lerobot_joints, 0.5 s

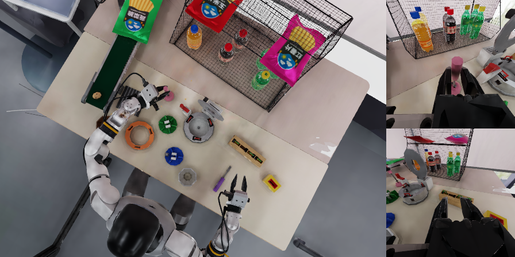R joints 13 -35 -33 -43 43 47 17, 277 -233 153, 92 22 -31, 24 -97 1, 23. L joints -48 52 -34 27 -54 17 -22, 446 171 112, 80 -47 -37, -50 -86 0, 16. Camera 263 -42 1268, 8 4 -100, 47 -88 0
{"right_j1.pos": 13.3, "right_j2.pos": -34.7, "right_j3.pos": -32.8, "right_j4.pos": -42.7, "right_j5.pos": 42.6, "right_j6.pos": 46.6, "right_j7.pos": 17.1, "right_grip.pos": 28, "left_j1.pos": -47.8, "left_j2.pos": 52.1, "left_j3.pos": -33.5, "left_j4.pos": 27.0, "left_j5.pos": -54.2, "left_j6.pos": 16.7, "left_j7.pos": -21.8, "left_grip.pos": 19}

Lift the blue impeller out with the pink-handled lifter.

{"right_j1.pos": 13.3, "right_j2.pos": -34.7, "right_j3.pos": -32.8, "right_j4.pos": -42.7, "right_j5.pos": 42.6, "right_j6.pos": 46.6, "right_j7.pos": 17.1, "right_grip.pos": 30, "left_j1.pos": -47.2, "left_j2.pos": 51.8, "left_j3.pos": -33.7, "left_j4.pos": 27.5, "left_j5.pos": -54.0, "left_j6.pos": 16.0, "left_j7.pos": -22.3, "left_grip.pos": 0}
